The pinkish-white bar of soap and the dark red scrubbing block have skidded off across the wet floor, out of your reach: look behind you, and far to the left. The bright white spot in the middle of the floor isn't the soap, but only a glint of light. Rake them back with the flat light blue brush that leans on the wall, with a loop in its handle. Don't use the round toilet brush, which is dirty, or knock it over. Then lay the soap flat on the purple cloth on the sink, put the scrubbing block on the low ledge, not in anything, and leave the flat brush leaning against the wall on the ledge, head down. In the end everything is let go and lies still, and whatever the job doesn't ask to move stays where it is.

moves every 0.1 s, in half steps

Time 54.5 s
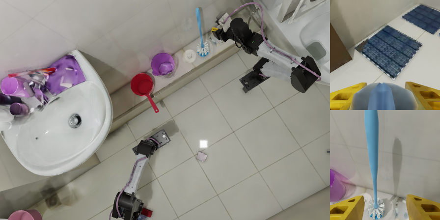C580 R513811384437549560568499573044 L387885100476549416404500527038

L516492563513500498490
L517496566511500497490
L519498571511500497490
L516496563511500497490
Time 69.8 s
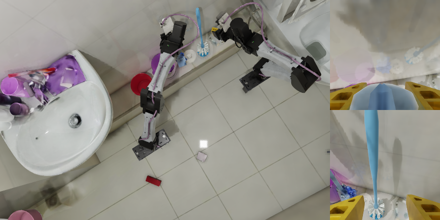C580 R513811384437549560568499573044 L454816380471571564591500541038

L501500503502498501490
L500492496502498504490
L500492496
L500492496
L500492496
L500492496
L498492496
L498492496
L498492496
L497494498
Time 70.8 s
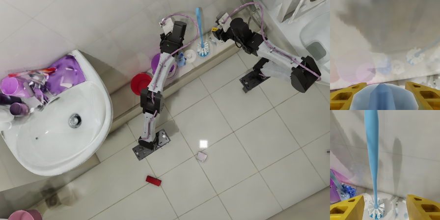C580 R513811384437549560568499573044 L453816380470571564591501541038

L499494497
L501494498
L502494497
L504494498
L504494498
L504494498
L504494498
L500516504499500497490
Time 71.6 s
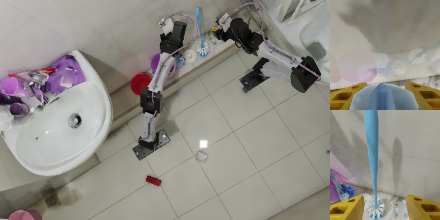C580 R513811384437549560568499573044 L453816380469571563591502542038

L496536511498502496490
L492546514497502498490
L495552516495504497490
L493552517495504497490
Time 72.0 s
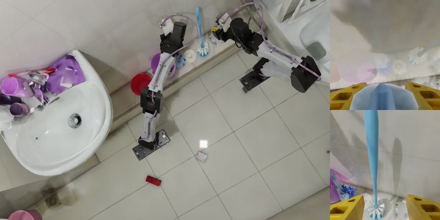C580 R513811384437549560568499573044 L452818380469571563591502542038

L490558517495502497490
L491560516493502496490
L494560515493504496490
L497552512493504496490
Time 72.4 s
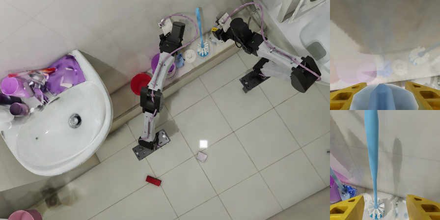C580 R513811384437549560568499573044 L451821381470571563591502542038

L496550511495504497490
L498530508497500498490
L497514505499500497490
L497510505
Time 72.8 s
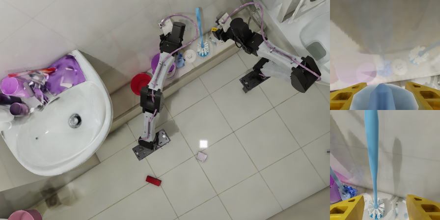C580 R513811384437549560568499573044 L452821381470572563591502541038

L497512505
L497512505499500497520
L497512505499500497520
L497512505499500497518
L497512505
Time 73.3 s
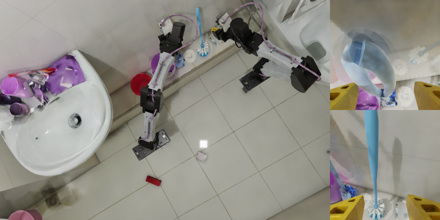C580 R513811384437549560568499573044 L452821381470572563591502541057

L497512505
L497512505
L507496483
L518480464
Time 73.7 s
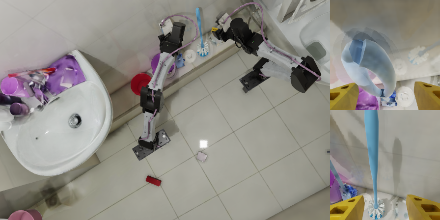C580 R513811384437549560568499573044 L451823381470572562591502542057

L526464443
L537432433
L526422420505496491500
L507434409504490489500
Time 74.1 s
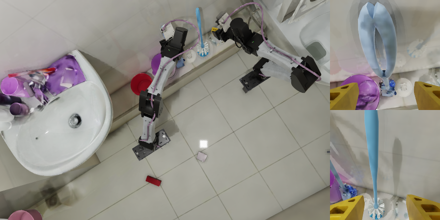C580 R513811384437549560568499573044 L454818372471573562591500542057

L491460425501488491500
L472484433500484488500
L461500436500482484500
L448508426499480481500
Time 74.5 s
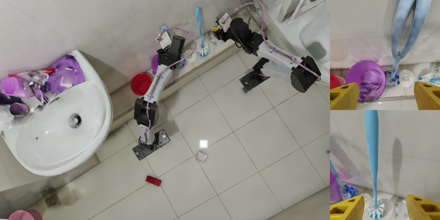C580 R513811384437549560568499573044 L449819360470576558587497549057

L444498433504478477500
L448490439508478475500
L452494439511478474500
L471494455508484479500
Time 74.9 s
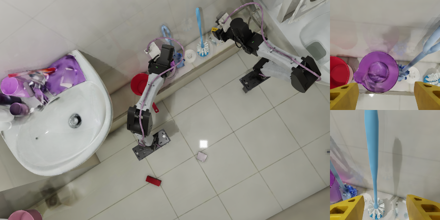C580 R513811384437549560568499573044 L439821349471578555580488559057

L471500455507484481505
L467504453508482479505
L456514437508480479500
L464504451507484483500
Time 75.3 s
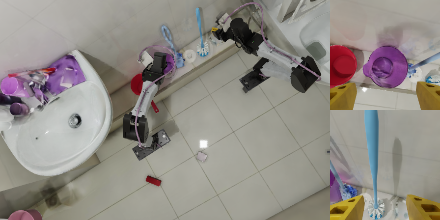C580 R513811384437549560568499573044 L431824340472580553572481567061

L468502456510482483500
L468508456511482481500
L457518443508478479500
L466510455507482483500
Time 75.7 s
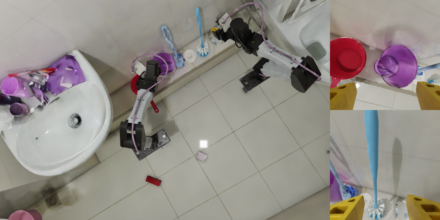C580 R513811384437549560568499573044 L424828332472581552562474574061

L470510460509482484500
L471516455510482483500
L461526440508478482500
L469516454506482485500
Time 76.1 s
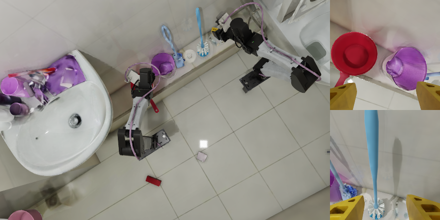C580 R513811384437549560568499573044 L416832324471581551551468580061

L473516459508482486505
L472520456509480484505
L463532441508476482500
L473524454506482485500
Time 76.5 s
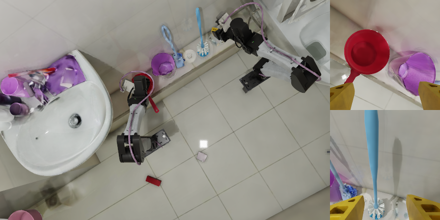C580 R513811384437549560568499573044 L411836316470582549540464584066

L475522460508482486500
L475526460510482487500
L465534445509478484500
L474526457507482488500
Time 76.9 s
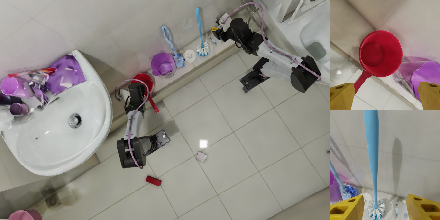C580 R513811384437549560568499573044 L403843306469583547525459588066

L477524461508484486500
L474526462510482487500
L464536447511478485500
L478526462507486488500
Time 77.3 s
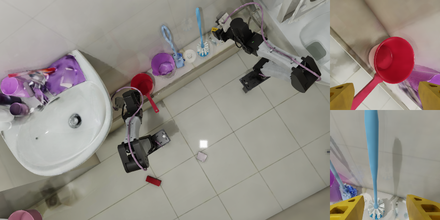C580 R513811384437549560568499573044 L397849298468583545511456589066

L479522465509488489505
L476520465512486488505
L466532448512482488500
L480524463508490491500
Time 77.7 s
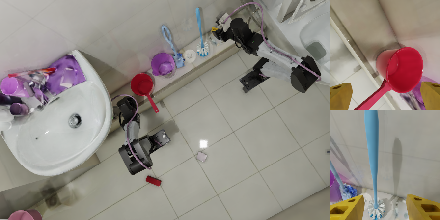C580 R513811384437549560568499573044 L391854289467584544496453588071

L479518465511492493500
L472512465515490495500
L463516453515484495500
L478512471510492494500
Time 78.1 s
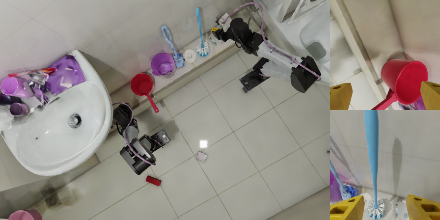C580 R513811384437549560568499573044 L385857281465583543484449585071

L482504483511498497500
L485502486510498499500
L485506478508496498500
L493508480506498497500
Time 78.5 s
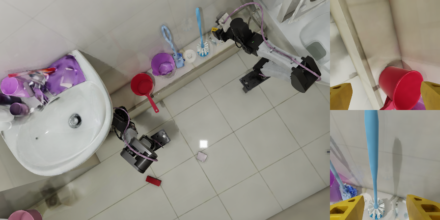C580 R513811384437549560568499573044 L380857276461580545477444580071

L497510485504500498500
L502510489502502497500
L503512490500502496500
L503510490501502494500
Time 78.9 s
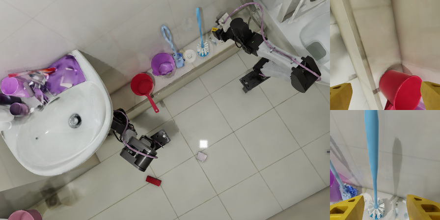C580 R513811384437549560568499573044 L378858274460580544474443578071

L503512490501502494500
L506506494500502496500
L506502501499502497500
L510500503
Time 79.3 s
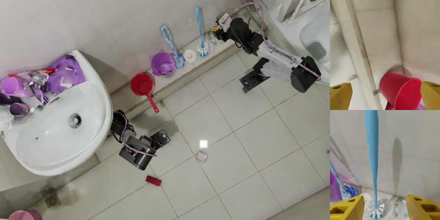C580 R513811384437549560568499573044 L377859272460580544472443577071

L510500503
L508500502
L508502502
L510502503
L510502503
L510502503
L510502503
L510502503
L510502503
L510502503
L510502503
L510502503
L490496482504494500505
L468492460508482502505
L458488450511478504500
L459484448513480510500
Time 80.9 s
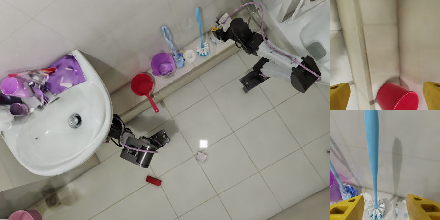C580 R513811384437549560568499573044 L371858265453578540462441571075

L460480449514482513500
L460478449514484513500
L459474448513484514500
L461474447510484515500
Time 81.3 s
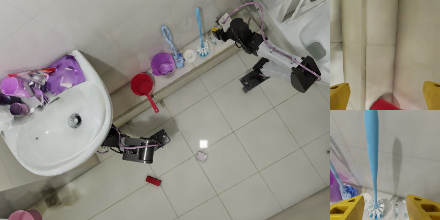C580 R513811384437549560568499573044 L364855253442574535453435560075

L462474443509484517500
L465476440507482516500
L468476435505482515500
L471478434506482513500
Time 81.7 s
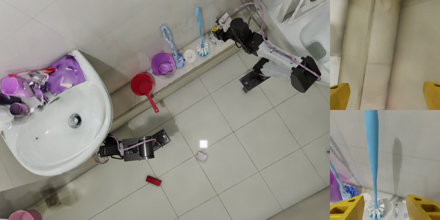C580 R513811384437549560568499573044 L359853240432569526448430549075

L476482430505480512505
L477484429505478512505
L479484430503480511500
L484490428505478507500
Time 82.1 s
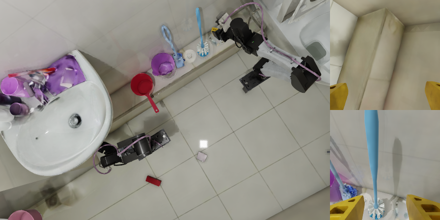C580 R513811384437549560568499573044 L358853226427567515441428537080

L490496427504476505500
L492500438505480503500
L500510440507478500500
L506518439511474497500
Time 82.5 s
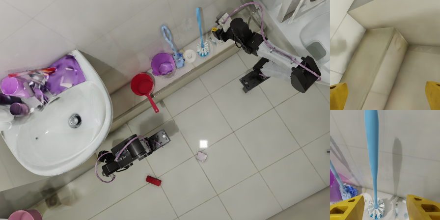C580 R513811384437549560568499573044 L359855214427568504434429525080

L504516449509478496500
L509522452512476495500
L511528449513472494500
L511526458511476493500
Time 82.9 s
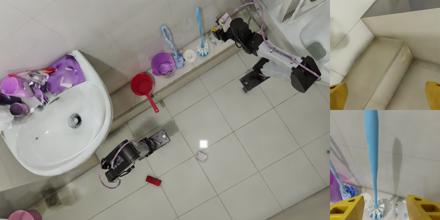C580 R513811384437549560568499573044 L363861205431572497428431509080

L515534458513474489500
L519540456513472489500
L516536461512476491500
L523544465514474487505
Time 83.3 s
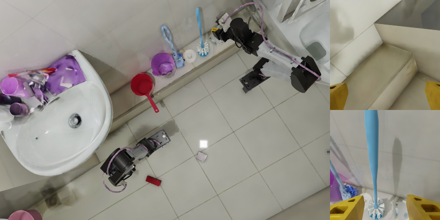C580 R513811384437549560568499573044 L367867199437577492423436493081

L522548462515472486505
L518540469512476488500
L524550470513474486500
L526556471514470485500
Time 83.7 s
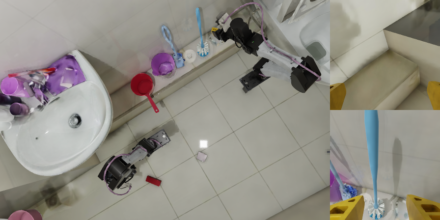C580 R513811384437549560568499573044 L371875194444582489421443478084

L525552473514474485500
L526556471514472485500
L528560468511470485500
L529564471514470485500
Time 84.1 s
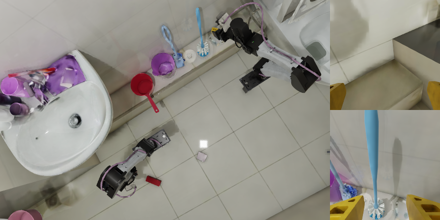C580 R513811384437549560568499573044 L375884188452587487421451463084

L534568474512470484500
L532568470512468484500
L534574469512468484500
L537578473512468484500
